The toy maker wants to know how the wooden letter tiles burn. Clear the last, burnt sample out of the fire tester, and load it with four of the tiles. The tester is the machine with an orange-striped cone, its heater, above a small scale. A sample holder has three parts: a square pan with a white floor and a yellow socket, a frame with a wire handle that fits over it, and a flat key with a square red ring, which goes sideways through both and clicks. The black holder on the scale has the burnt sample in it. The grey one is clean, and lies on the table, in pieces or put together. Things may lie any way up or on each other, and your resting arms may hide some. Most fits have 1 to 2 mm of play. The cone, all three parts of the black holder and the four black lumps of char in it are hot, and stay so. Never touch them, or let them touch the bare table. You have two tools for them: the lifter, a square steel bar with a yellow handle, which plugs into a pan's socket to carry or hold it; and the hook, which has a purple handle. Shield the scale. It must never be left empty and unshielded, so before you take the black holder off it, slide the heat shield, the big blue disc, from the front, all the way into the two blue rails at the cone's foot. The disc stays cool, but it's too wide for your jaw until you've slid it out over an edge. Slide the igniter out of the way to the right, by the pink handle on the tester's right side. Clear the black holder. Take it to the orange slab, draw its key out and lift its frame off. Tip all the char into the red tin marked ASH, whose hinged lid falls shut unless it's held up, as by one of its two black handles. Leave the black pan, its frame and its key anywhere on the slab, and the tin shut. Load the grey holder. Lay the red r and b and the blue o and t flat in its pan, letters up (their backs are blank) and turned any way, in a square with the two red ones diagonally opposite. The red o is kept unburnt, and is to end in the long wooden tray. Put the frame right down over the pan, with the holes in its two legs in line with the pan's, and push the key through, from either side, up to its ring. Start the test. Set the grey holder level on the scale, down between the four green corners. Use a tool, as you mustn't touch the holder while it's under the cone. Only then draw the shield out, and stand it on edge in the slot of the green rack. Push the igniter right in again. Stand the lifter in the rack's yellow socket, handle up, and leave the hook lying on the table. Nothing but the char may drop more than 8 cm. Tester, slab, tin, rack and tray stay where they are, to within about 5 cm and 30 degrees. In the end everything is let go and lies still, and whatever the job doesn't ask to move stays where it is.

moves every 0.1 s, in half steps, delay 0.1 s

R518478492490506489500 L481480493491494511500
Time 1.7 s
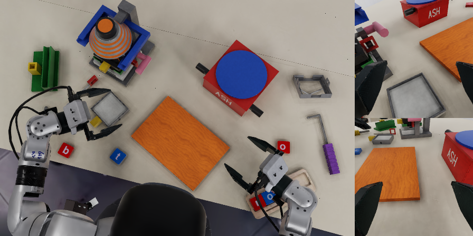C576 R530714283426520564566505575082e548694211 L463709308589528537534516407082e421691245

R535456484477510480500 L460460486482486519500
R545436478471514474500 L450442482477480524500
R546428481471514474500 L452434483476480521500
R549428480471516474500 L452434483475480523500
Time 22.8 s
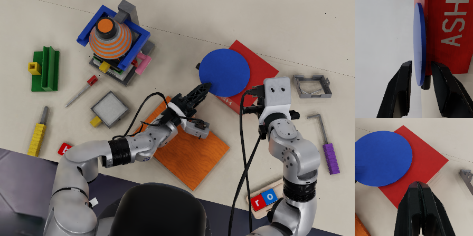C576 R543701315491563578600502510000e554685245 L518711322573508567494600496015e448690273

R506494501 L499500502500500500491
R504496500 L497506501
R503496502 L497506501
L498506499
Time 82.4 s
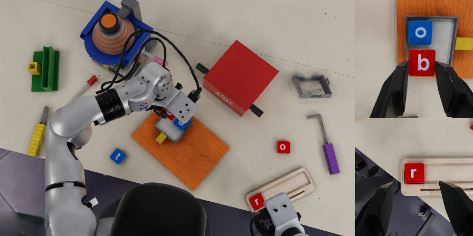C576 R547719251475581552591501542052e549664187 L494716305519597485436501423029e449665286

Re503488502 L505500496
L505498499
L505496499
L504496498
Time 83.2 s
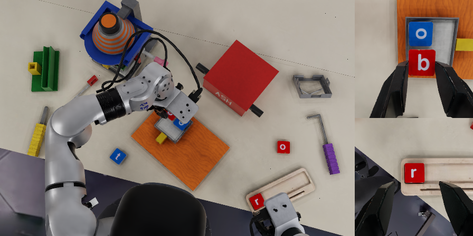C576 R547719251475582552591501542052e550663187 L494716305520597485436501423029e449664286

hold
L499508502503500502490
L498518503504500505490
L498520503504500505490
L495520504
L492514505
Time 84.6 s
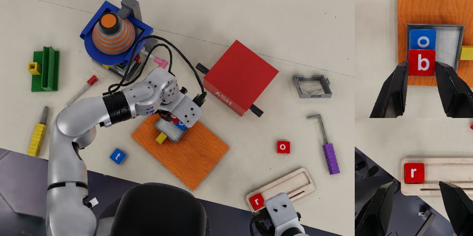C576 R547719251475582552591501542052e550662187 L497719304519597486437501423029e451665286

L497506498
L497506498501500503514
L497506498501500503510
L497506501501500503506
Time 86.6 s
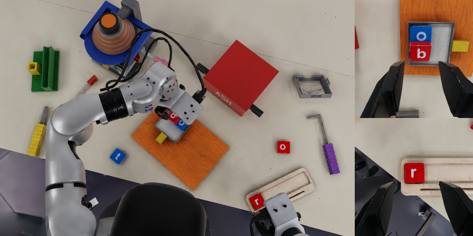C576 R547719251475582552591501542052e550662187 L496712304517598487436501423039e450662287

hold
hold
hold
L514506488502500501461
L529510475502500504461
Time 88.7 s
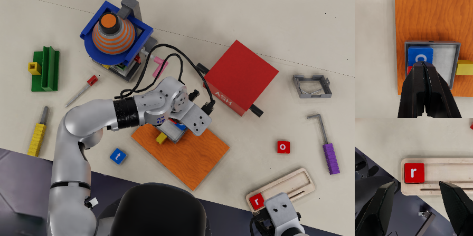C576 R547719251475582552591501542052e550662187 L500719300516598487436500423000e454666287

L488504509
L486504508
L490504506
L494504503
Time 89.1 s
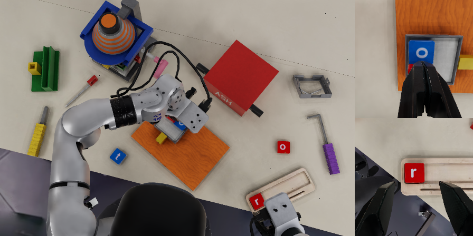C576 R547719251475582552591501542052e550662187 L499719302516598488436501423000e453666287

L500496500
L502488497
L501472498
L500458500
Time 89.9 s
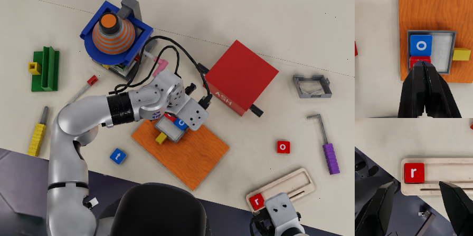C576 R547719251475582552591501542052e550662187 L498714302515598489436501423000e453663287

hold
hold
L494508506
L487518511
L486524512
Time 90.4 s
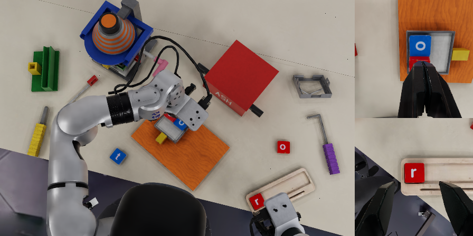C576 R547719251475582552591501542052e550662187 L498714302515598488436501423000e452663287

L487526511
L492524505
L497520501
L500518500
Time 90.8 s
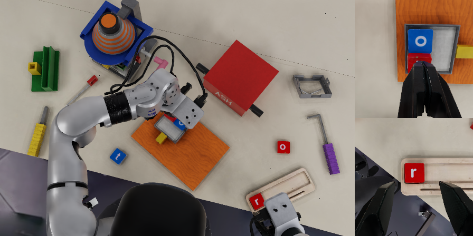C576 R547719251475582552591501542052e550662187 L496718303516598487437500423000e452664287

L500516500
L500516500
L501516498
L498514499
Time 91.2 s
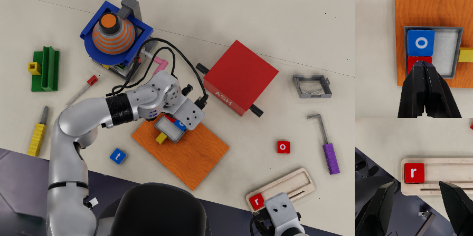C576 R547719251475582552591501542052e550662187 L497719303516598487437500423000e452665287

L497510501
L496506502
L496506502
L496494502502500501539
L495484501502500501539
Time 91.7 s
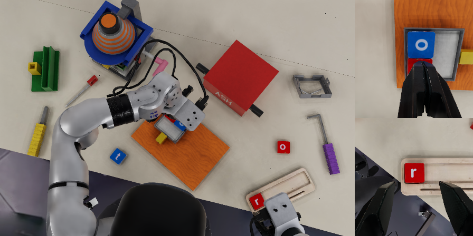C576 R547719251475582552591501542052e550662187 L497720303516598487437500423005e452665286

L494466503502500501528
L496452502500502500508
L499464502
L501484498
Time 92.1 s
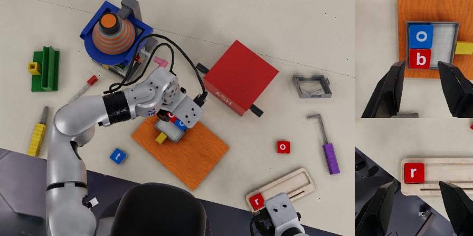C576 R547719251475582552591501542052e550662187 L496715304515598489436501423038e451663287

L502496497
hold
hold
hold
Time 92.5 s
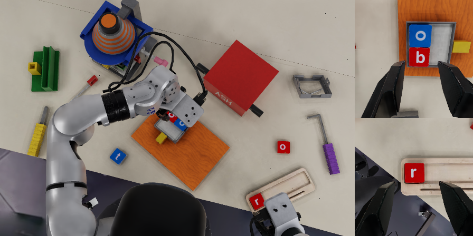C576 R547719251475582552591501542052e550662187 L496714304515598489436501423038e451662287

hold
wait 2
R498512503
R497524505
R495532509
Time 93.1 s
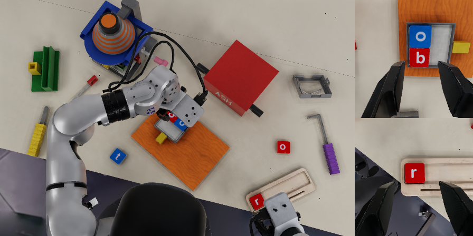C576 R546719251475581552591502542052e550663188 L496713304515598488436501423038e451662287

R494536506
R494536506499498502500
R494534506
R496524502
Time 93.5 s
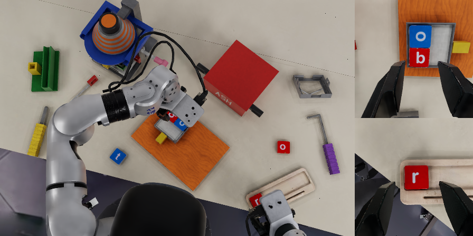C576 R545725253474581552591502542052e551666190 L496713304515598488436501423038e451662287

R496514500
R498504499
R499500502500500500465
R501500503500500500465
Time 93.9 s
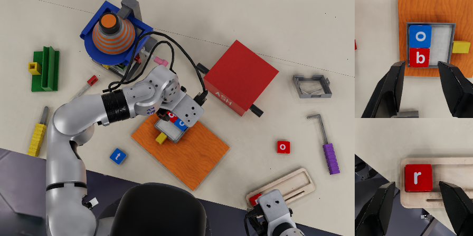C576 R545727253473581552591503542046e552667190 L496713304515598488436501423038e451662287

R501500503500500500478
R501500503500498500483
R499500502500498500483
R500500500500500500483
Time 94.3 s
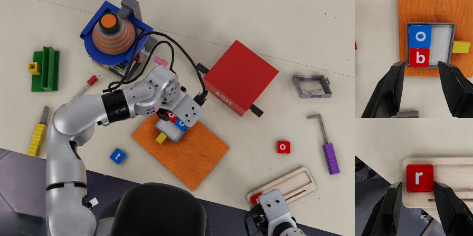C576 R545727253473581552591503542036e552667191 L496713304515598488436501423038e451662287

R500480500
R498460499
R497464501
R497478505e503484502
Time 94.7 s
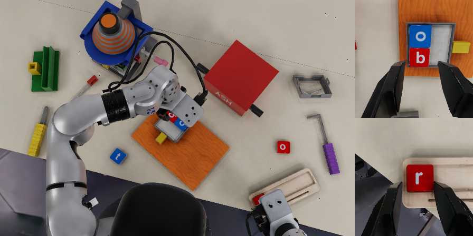C576 R546724252475582551591502541036e552666190 L496713304515598488436501423038e451662287

R498492503e505490503
R498496503
R500496504
hold
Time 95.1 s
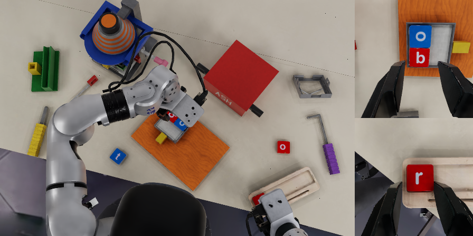C576 R545723252474582551591502542036e552664190 L496713304515598488436501423038e451662287

hold
hold
hold
R500508500
R500516500
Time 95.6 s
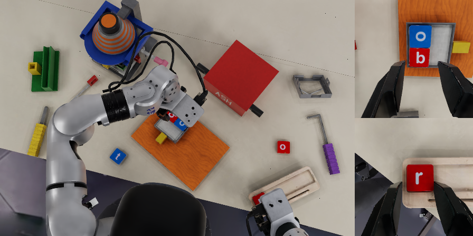C576 R545723253474582552591502542036e552664190 L496713304515598488436501423038e451662287

R501524498
R502524497
R502518497
R502514497
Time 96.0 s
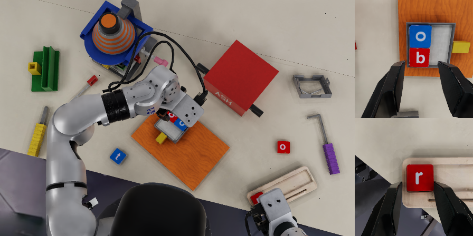C576 R545725253473581552591503542036e553666191 L496713304515598488436501423038e451662287

R501514498
R501510498
R501508498
R502504497
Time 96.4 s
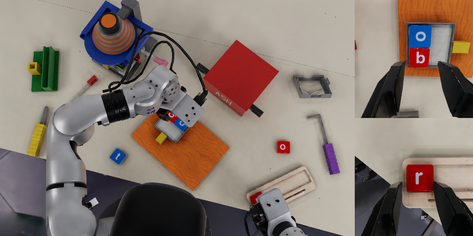C576 R545727253473581552591503542036e553666191 L496713304515598488436501423038e451662287

R502504497
R501502498498500499514
R502504497498500499511
R502502497498500499508
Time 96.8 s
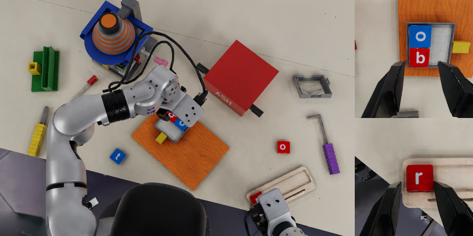C576 R545727253473581552591503542041e553666191 L496713304515598488436501423038e451662287

R501502498
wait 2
R500494500
R500488500
R500488500
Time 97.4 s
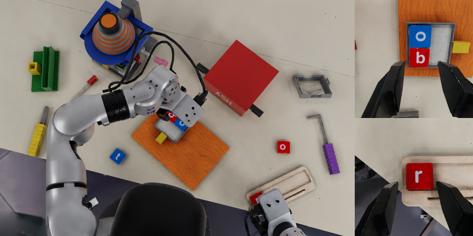C576 R545727253474582552591502542045e553666191 L496713304515598488436501423038e451662287

R496492502
R496496502
R497498501
R497498501
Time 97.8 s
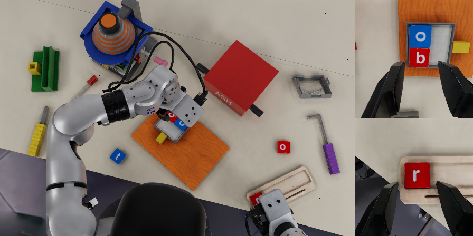C576 R546726253475582552591501542045e553666191 L496713304515598488436501423038e451662287

R497498501
hold
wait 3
R499500502500500500491
R500500500500500500491
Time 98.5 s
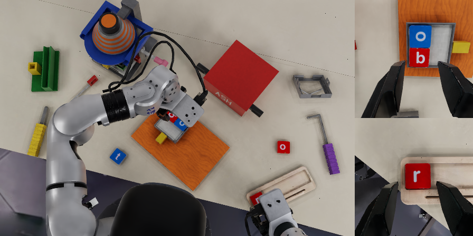C576 R546726253475582552591502542044e553666191 L496713304515598488436501423038e451662287

R500500500500500500495
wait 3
R500502500
R500504500
R500506500
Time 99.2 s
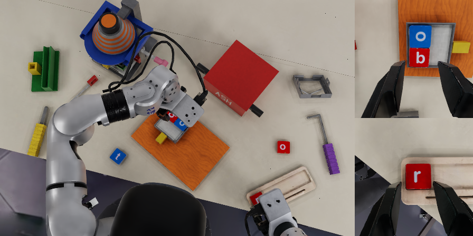C576 R545726253474582552591502542038e553666191 L496713304515598488436501423038e451662287

R502508501
R502506501
R503504499
hold
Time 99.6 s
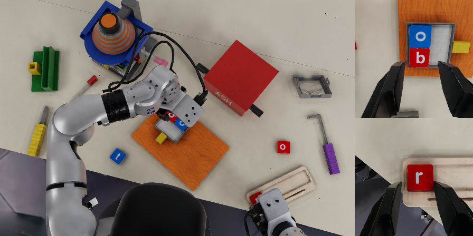C576 R545727253473581552591503542038e553666191 L496713304515598488436501423038e451662287

hold
hold
hold
R500500500500500500480
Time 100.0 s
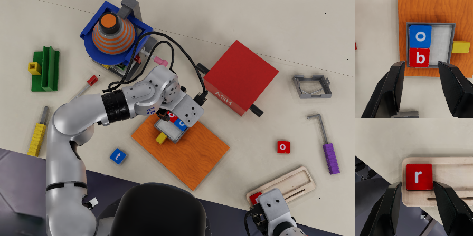C576 R545727253474581552591503542038e553666191 L496713304515598488436501423038e451662287

R500500500500500500480
R501502498498500499487
R501502498498500499489
R501502498498500499489
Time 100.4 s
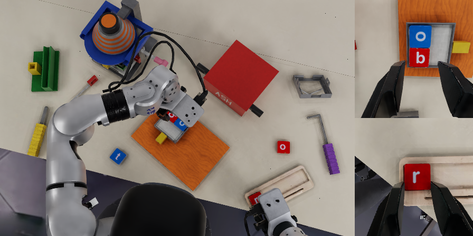C576 R545727253473581552591503542030e553666191 L496713304515598488436501423038e451662287

R499502497498500499489
R499492497
R499480497
R500472500
R498464508
R495474509
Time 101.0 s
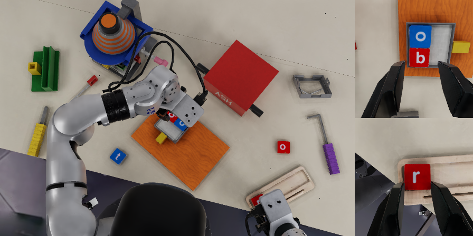C576 R546725252476583550591501541030e552665190 L496713304515598488436501423038e451662287

R496484507
R496492507
R497494505
R497494505
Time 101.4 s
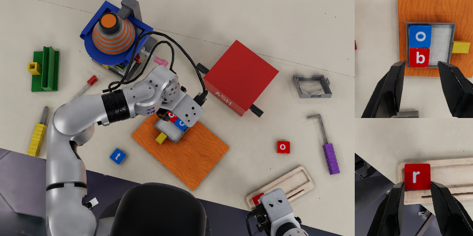C576 R546723252476583551591501542030e552664190 L496713304515598488436501423038e451662287

R495494504
R497496505
R498498503
hold
hold
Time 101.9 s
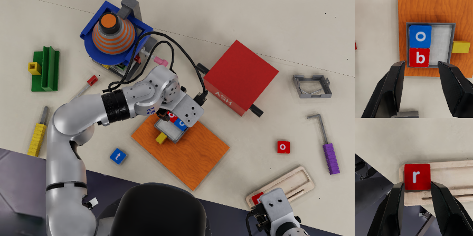C576 R546722253475582551591501542030e552664190 L496713304515598488436501423038e451662287

hold
hold
R501502503505492499490 L473500487496498495514
R499504506511482497490 L447500471491498488514
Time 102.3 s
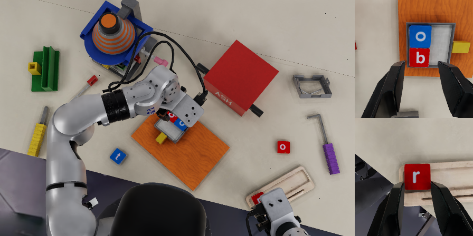C576 R545722253474582552591502542030e552664190 L495713304516598488436501423041e449662287

R500504507513478494490 L437500461487498483507
R499506509513476494490 L445498451484502479500
R497506510513474494490 L447496452484502479500
R497506510511474493490 L446496454486502480500
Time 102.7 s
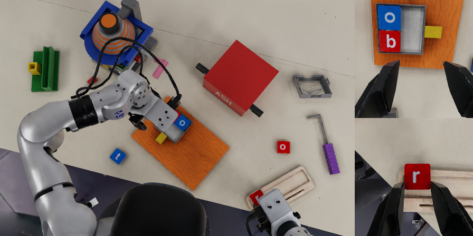C576 R545723255469578554585497553030e553664191 L482713299524596482439500421052e435662282

R483502518507476492490 L446496454487502479500
R469498528502476492490 L444496453485502477500
R461496531500476493490 L446494454485502477500
R449494535493484496490 L447494455485502477500
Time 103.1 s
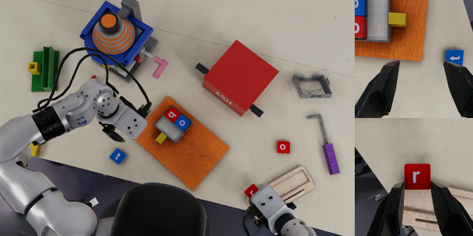C576 R542723259464577552575491566030e556665195 L470713291533591475440500420052e422660274

R441492537485492498490 L445496456485500477500
R433490535479498499490 L446498457487500479500
R434496526474500501490 L467516469491500483500
R434500521472500500490 L488534477494500487500
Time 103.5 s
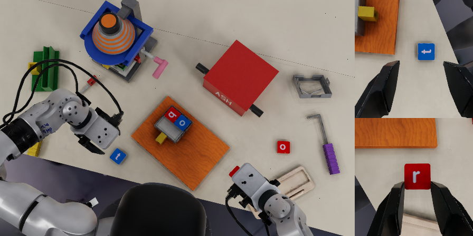C576 R532719269463579548570490571030e562667209 L460713284543585469441501420052e415656266

R438506515468500500490e507542618 L497548482495500492500
R437512509464498498490e490548624 L491536488
R441512509464498495490 L491520492
R447508515466498494490 L492508493
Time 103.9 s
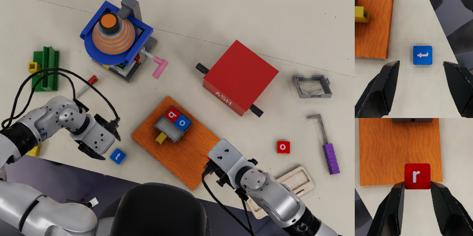C576 R519715278461583539569498572030e563674231 L460717282548582467440503420052e415658265

R449504519469498493490 L492508493
R448498530474498494490e464464597 L493508491
R444494532475496495490e469432588 L494506494
R447496534477498496490 L497504498
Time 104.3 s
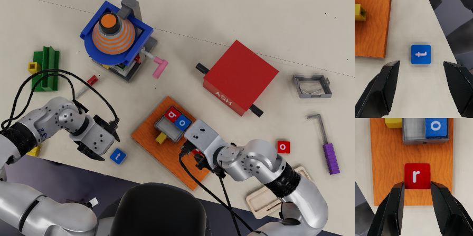C576 R509714283463589526567506574030e556674251 L459718282547582467440502420052e415659265

R452500530480500498490
R458502524482502499490
R469494526489502498490
R472488523492502498490
